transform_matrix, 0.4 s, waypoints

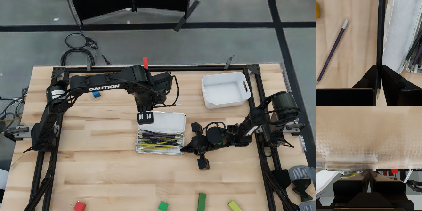R -35 -107 22, -8 87 -49, -100 -9 0, 0. L 119 46 116, 4 -6 -100, -100 -7 -4, 5. Camera -302 -3 1035, 42 0 -91, -2 -100 -1
right matrix: 0.046 -0.996 -0.081 -0.035 -0.484 -0.093 0.870 -0.107 -0.874 -0.001 -0.486 0.022; gripper: 0.000
left matrix: 0.067 -0.997 0.040 0.119 -0.996 -0.069 -0.060 0.046 0.062 -0.035 -0.997 0.116; gripper: 0.005

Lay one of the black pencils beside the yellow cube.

right matrix: 0.049 -0.996 -0.078 -0.035 -0.516 -0.092 0.852 -0.110 -0.855 -0.001 -0.518 0.018
left matrix: -0.196 -0.980 0.029 0.181 -0.981 0.196 -0.011 0.081 0.005 -0.031 -1.000 0.083; gripper: 0.000
